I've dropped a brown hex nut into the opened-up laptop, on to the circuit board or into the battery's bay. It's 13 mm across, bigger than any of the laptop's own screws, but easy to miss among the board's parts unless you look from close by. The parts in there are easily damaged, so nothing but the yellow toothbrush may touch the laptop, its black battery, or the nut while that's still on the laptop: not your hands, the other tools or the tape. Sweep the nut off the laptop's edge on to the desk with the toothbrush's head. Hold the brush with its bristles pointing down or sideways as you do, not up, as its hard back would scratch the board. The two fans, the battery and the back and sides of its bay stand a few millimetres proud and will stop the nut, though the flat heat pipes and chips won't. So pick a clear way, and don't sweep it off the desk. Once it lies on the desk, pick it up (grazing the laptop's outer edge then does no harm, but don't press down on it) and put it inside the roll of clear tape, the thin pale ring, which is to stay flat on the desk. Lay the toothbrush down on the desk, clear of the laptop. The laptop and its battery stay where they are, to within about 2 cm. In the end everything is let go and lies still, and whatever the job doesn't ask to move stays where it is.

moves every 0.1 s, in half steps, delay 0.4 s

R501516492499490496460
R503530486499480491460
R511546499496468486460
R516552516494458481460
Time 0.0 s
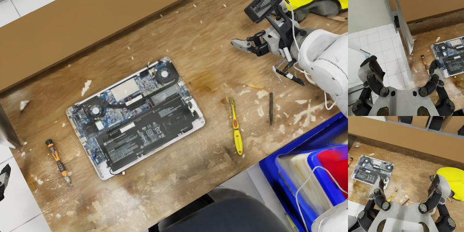C579 R538710343443557559570496571121e624711258 L388735264479557579597501526120e447731158

R520580492488464479465
R521600458486470480480
R511610419482490485493e516508453
R507604405482512490500e515526425
R500598390485524495500
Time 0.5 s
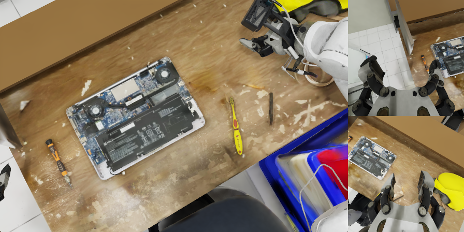C579 R540721341437566541548492587056e626708258 L388735264479557579597501526120e447731158

R500596388486534497500
R498592383487542500500
R497590380487548500500
R494588382487554500500
R491584385487558500500
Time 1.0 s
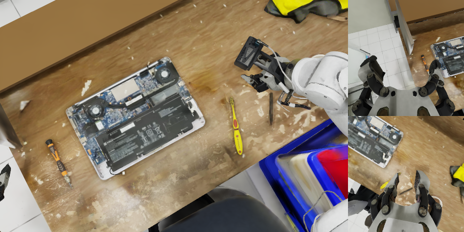C579 R543745322446577535552498585042e628711244 L388735264479557579597501526120e447731158

R489574397487558500500
R489566409490554499500
R487552432494546498500
R488544447494538500500
R491528471496528501500
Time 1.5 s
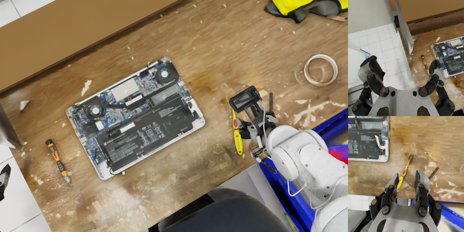C579 R544767298470581551587501549042e622718215 L388735264479557579597501526120e447731158

R494518485498520499500e442516455
R496508494498508499500e455508464
R496506494
R502500501
hold
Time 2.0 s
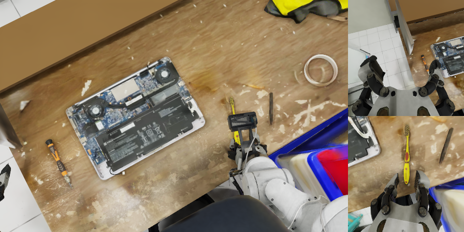C579 R543777286491583555599500516042e611723203 L388735264479557579597501526120e447731158

hold
R499504502
R501510504
R501510504e479500480
R501508504e474500478
R501512503
R501510503
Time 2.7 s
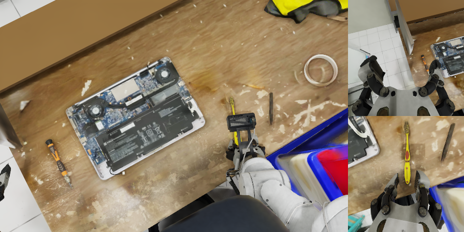C579 R542778286492584554599500514042e606724198 L388735264479557579597501526120e447731158

R499510504
R498510506
R500508506e488500492
R500508506e488500492
R500510506502500501500
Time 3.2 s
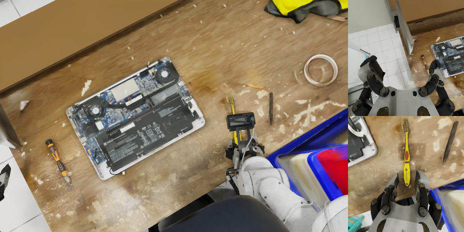C579 R542781287492584554599500514042e603724196 L388735264479557579597501526120e447731158

R499510504
R500508500
R500508500
R500508500
R500508500
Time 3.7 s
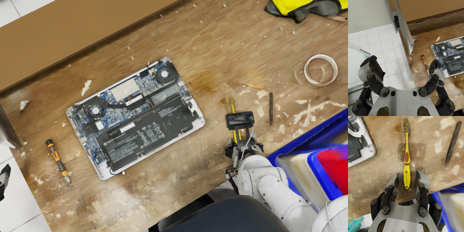C579 R542783288492583555599500514042e601725195 L388735264479557579597501526120e447731158

R500500500
R500500500
R500498500
hold
hold
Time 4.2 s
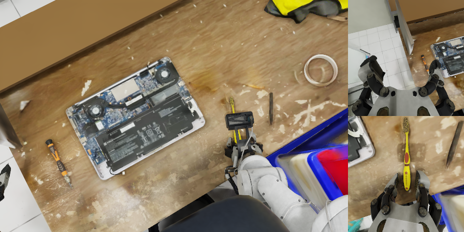C579 R542784288492583556599500514042e601725195 L388735264479557579597501526120e447731158

hold
hold
R499500502502500501460
R499500502502500501460
R501502498500500500472
R501504496498500499486
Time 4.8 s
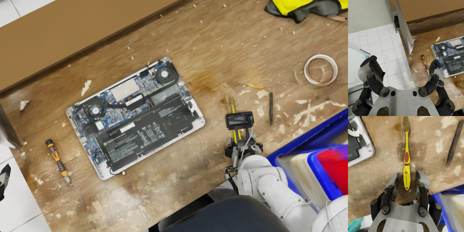C579 R542784288492583555599501514042e601725195 L388735264479557579597501526120e447731158

R501504496498500499486
R501502496498500499486
R501502496
hold
hold
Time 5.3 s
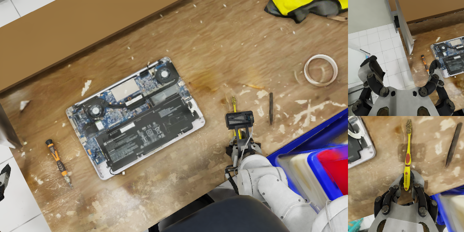C579 R542784289491582556599501514015e601725196 L388735264479557579597501526120e447731158

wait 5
R500496500499488504490
R500488500497476508490
R504472508501460511490
R504460514503450516490
R509452522504444520490
R511448525502442524490
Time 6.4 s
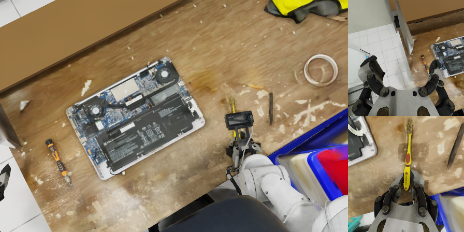C579 R541783288486583553598503520015e604723197 L388735264479557579597501526120e447731158

R514442532507442528490
R512444534509444530490
R513444536508448532490
R507438541510450537490
R502426549512456546490
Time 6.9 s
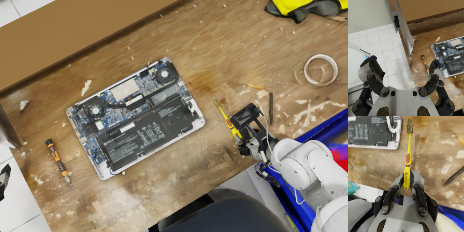C579 R540773288446577536573522564015e621715205 L388735264479557579597501526120e447731158

R498420554510460552490
R494424555507476549490
R489430551502490543490e517474580
R475424548489508545490e518470559
R468422550476520545490
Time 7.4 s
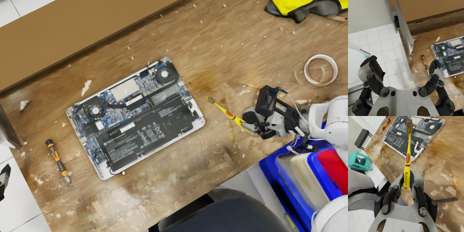C579 R542755294412547505524535591015e631710222 L388735264479557579597501526120e447731158

R458430547460534537490
R452436543448542529490
R449450525441538518490
R450460517438536515490
R449466512439532511490
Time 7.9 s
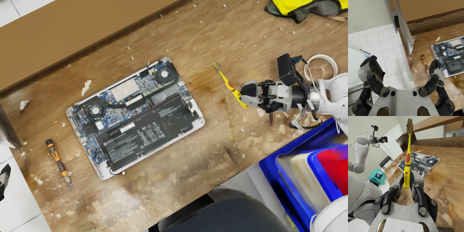C579 R537735308401509509512550585014e634707237 L388735264479557579597501526120e447731158

R447470512437530510490
R444474510435526510490
R442476508435524510490
R438478508435522511490e453556532
R434480507433520511490e430574537
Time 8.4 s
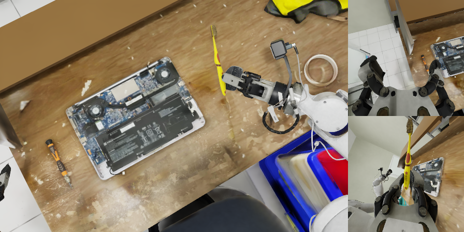C579 R525726318409511540527589537014e634706235 L388735264479557579597501526120e447731158

R430482508433518511490
R425482508435516511490
R422490507436514514490
R418494506438512515490e386550550
R409506500436510514490e404522558
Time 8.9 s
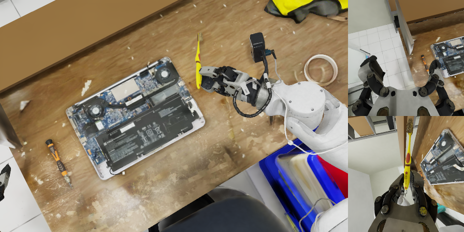C579 R512725322418536544523592469014e623717242 L388735264479557579597501526120e447731158

R406522497433510511490
R391532490435506511490
R382542487437504512490e429494552
R389550483450504510490e450488546
R407558483465502505490
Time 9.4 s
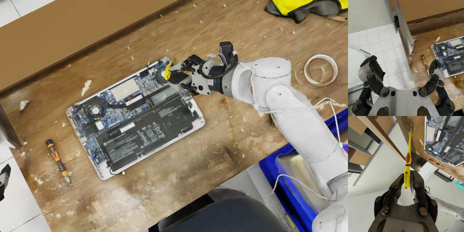C579 R493729323418551527509558419014e596732253 L388735264479557579597501526120e447731158

R424552482473500504490
R438542485482498504490e468494514
R463532491490500503490e492492518
R481528494494500498490
R492514499
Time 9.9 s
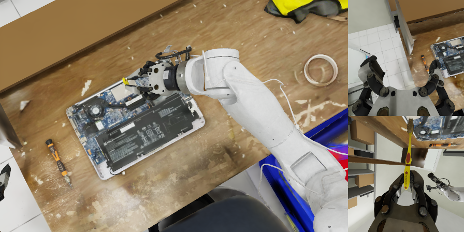C579 R468743320414551507502516401014e579732261 L388735264479557579597501526120e447731158

R496502501
R498496499
hold
hold
hold
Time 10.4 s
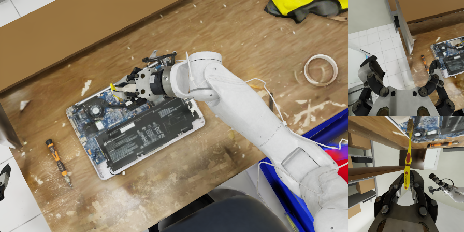C579 R461750318414550503501508400014e575732263 L388735264479557579597501526120e447731158

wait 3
R496504499501500503490
R495508496505500504490
R498514495503500503490
R499512496e516496508
R501510498e516492514
R504510501
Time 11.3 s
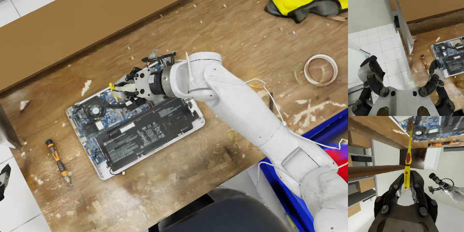C579 R460749318413549504501510400014e575732263 L388735264479557579597501526120e447731158

R501506503
R501506503
R501506503
R501506503e511494510
R502506501e513492513
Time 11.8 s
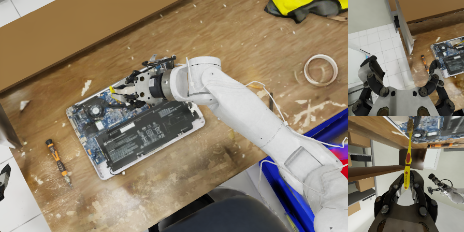C579 R460752317412548504501510401014e577731264 L388735264479557579597501526120e447731158

R503506503
R503508503
R500500500
hold
hold
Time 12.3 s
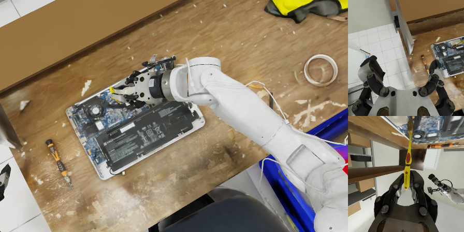C579 R460752317412548504501510401014e578731265 L388735264479557579597501526120e447731158

hold
hold
R500498500
R500496500
R507496504499500502490
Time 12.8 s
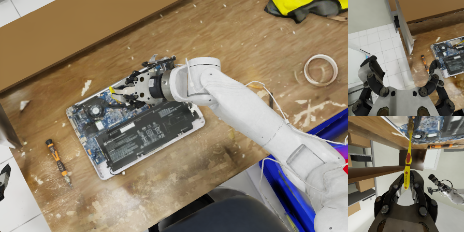C579 R460752317412548504501510401014e579730265 L388735264479557579597501526120e447731158

R514498509
R529500514
R538502513
R552500516e547488510
R563500520e557482511
R582504526
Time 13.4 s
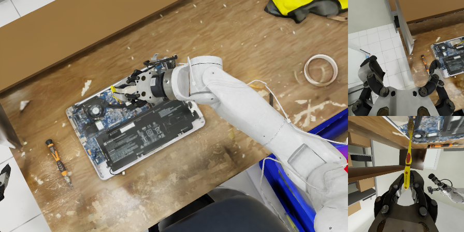C579 R461752318412548504501510401014e580730265 L388735264479557579597501526120e447731158

R595504526
R602504531
R602502531
R602502531e578454508
R602502531e579444510
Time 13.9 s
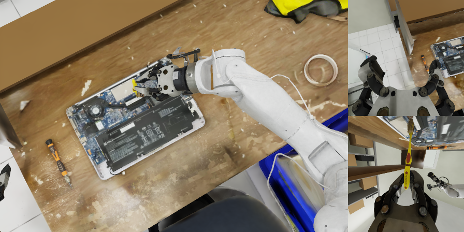C579 R477752322412547503502510400014e593726267 L388735264479557579597501526120e447731158

R604508529
R601508526
R575494522
R547484516e538450513
R527460507e538442519
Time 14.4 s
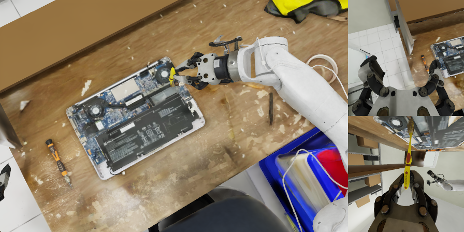C579 R501751329412547504501510401014e610717267 L388735264479557579597501526120e447731158

R525448507
R518452504
R517464506
R511482504e512472508
R506494502e508480507
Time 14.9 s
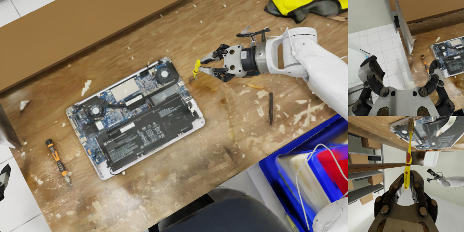C579 R515746333412547504501509400014e621706268 L388735264479557579597501526120e447731158

hold
hold
hold
hold
hold
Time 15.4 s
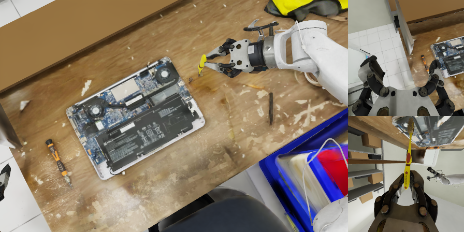C579 R518741333412548504501510400014e625700269 L388735264479557579597501526120e447731158

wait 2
R503494499510498495490
R503490499521498488490
R508496494536494483490
R513508492547490480490
R518520491553484482490
R520526490555478483490e521460494
R522532491552472484490e516464497
R524536491550468483490
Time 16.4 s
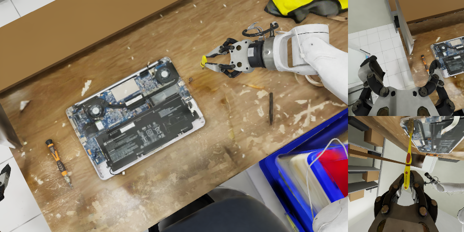C579 R519739333417554512505530405014e627696269 L388735264479557579597501526120e447731158

R527538496548464485490
R528538499548462485490
R528538505546460482490
R528538505545458480490
R528536512545456480490
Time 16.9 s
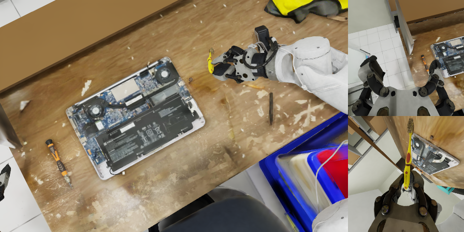C579 R523744332420556520532569435014e631689268 L388735264479557579597501526120e447731158

R528538512544456477490
R527540514544456475490
R525540513545454473490
R525542513545456469490
R526542515545458469490
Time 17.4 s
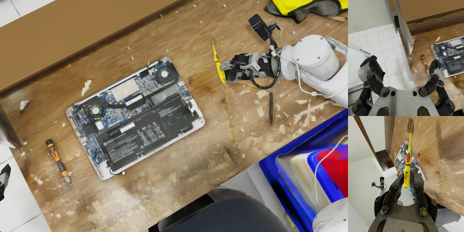C579 R529753331424563514561578487014e630689269 L388735264479557579597501526120e447731158

R525544515545458469490
R525550515546460465490
R520550511543464468490
R514548507537468472490
R511546506529476478490
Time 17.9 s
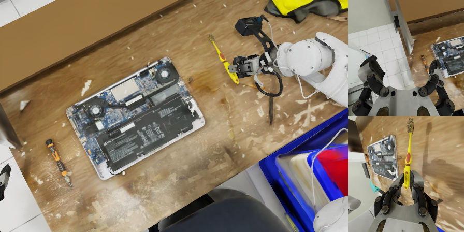C579 R536765333437576515573551545014e628691271 L388735264479557579597501526120e447731158

R505542504523482482490
R504534501517488487490
R502528501513492492490
R500520500508496496490
R499518496503498497490e496516494
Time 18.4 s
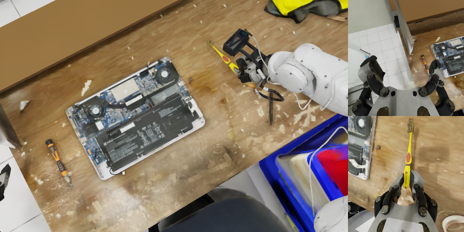C579 R542778336453584527564512576014e626693272 L388735264479557579597501526120e447731158

R501510498e498514495
R499504497
hold
hold
hold
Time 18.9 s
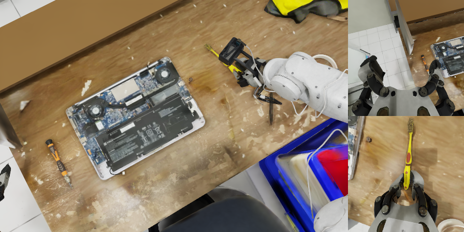C579 R543783336456584532560501580014e625696271 L388735264479557579597501526120e447731158

R500502500500500500521
R500502500500500500521
R500502500500500500517
hold
hold
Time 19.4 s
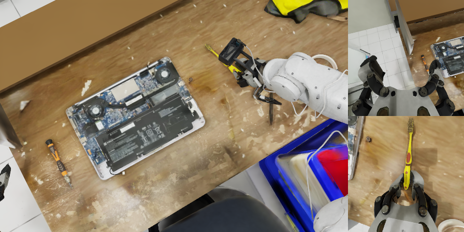C579 R543783336456584532560501580015e625696271 L388735264479557579597501526120e447731158

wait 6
R498478499500498500500
R496458499498494499500
R475432498499478496500
R456418498501466492500
R422438494499448489500
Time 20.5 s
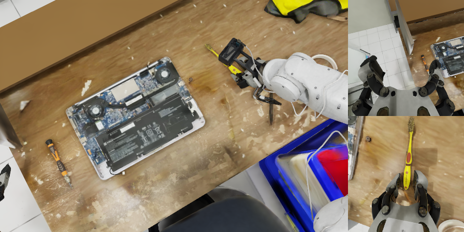C579 R542783335456584532560501580033e625697271 L388735264479557579597501526120e447731158

R396468490498436487500
R394500489498438489500
R403516492499444489500
R428528494499456491500
R442530495498466493500
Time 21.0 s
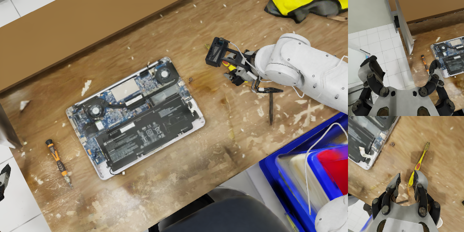C579 R533771332456589515532500595033e620697276 L388735264479557579597501526120e447731158

R470528500500478494500
R484524499499486496500
R496512501
R497502501
hold
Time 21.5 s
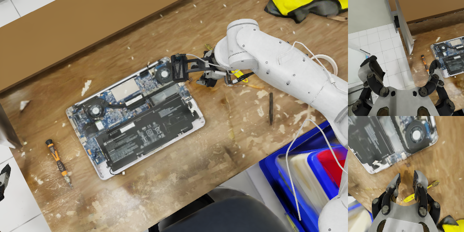C579 R515776329462592496490501599033e600706285 L388735264479557579597501526120e447731158

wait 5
R498506499500500500494
R496510501500500500494
R496510499500500500495
R496510499
R494512498
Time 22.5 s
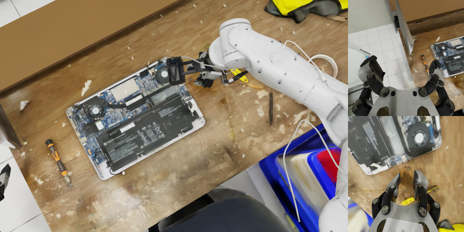C579 R514779329463593494485501599033e596707286 L388735264479557579597501526120e447731158

R494512498
R496512499
R496514499e498492506
R497512497e500490506
R499510502
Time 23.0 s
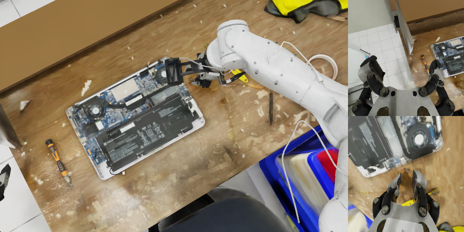C579 R513781329463593494485501599028e595708286 L388735264479557579597501526120e447731158

R499510504
R497510501
R496508499
R500508500
R500508500
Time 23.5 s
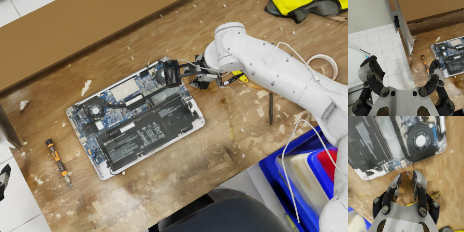C579 R511784328463593494485501599028e594707287 L388735264479557579597501526120e447731158

R501508498
R501508498
R501510498e502490507
R500500500
R500500500500500500500
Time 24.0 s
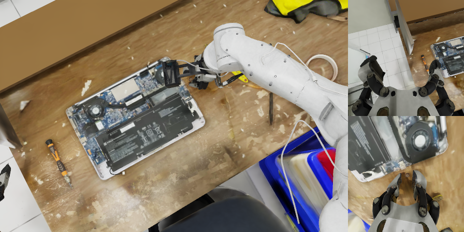C579 R511785329463593494485501599028e593707287 L388735264479557579597501526120e447731158

hold
hold
hold
hold
R502502501500500500473
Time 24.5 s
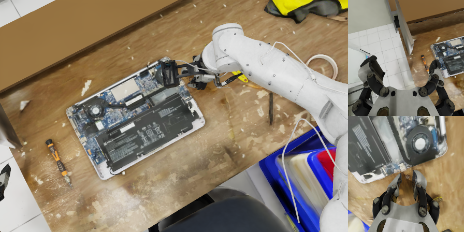C579 R510785329462592494485501599027e593706288 L388735264479557579597501526120e447731158

R502500501500500500473
R502500501500500500485
R500500500500500500491
R500500500500500500491
R501500498500500500491
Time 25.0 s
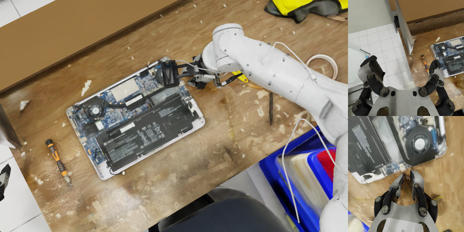C579 R510785329462592494485501599013e593706288 L388735264479557579597501526120e447731158

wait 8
R506480502500502500491
R510458501501506498491
R540438507501514498491
R565430508499518497491
R604444512500524494491
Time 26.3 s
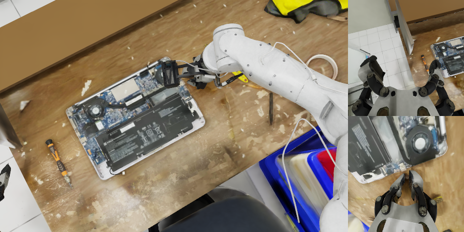C579 R510785328462592494486501599010e594705287 L388735264479557579597501526120e447731158

R619458509500526494491
R634474510500528494491
R636482511500528494491
R637492507498528493491
R637496507498528493491
